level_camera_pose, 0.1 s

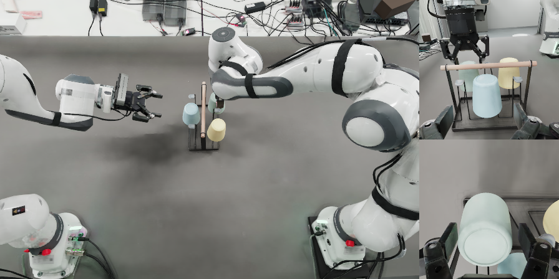R 57 889 571, 1 100 -1, 3 -1 -100, 71. L -169 843 508, 95 31 2, 2 0 -100, 79. Camera 1029, 2 92 40, 100 -2 0
R514722393501600499503499400071 L458711377595531502502500400079

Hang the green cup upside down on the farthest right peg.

R513720393501600499503499400071
